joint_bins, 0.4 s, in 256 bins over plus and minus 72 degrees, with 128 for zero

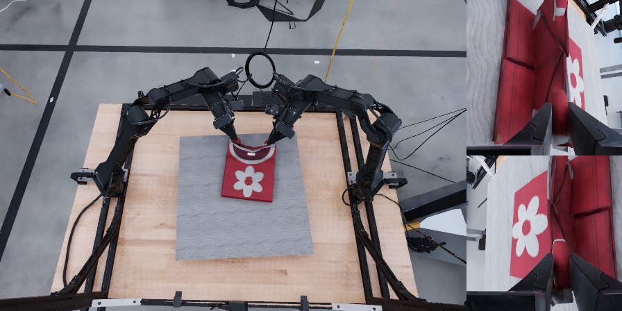R joints -45 110 81 -63 -54 -26, 143 -112 155, -58 57 -58, 68 -5 -73, 12. L joints 38 136 119 -77 59 27, 159 12 152, -70 -50 -50, -61 5 79, 12. Camera -296 7 1038, 40 1 -92, 2 -100 0

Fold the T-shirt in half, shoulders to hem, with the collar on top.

127 136 127 130 129 118 0 130 137 128 129 133 137 0
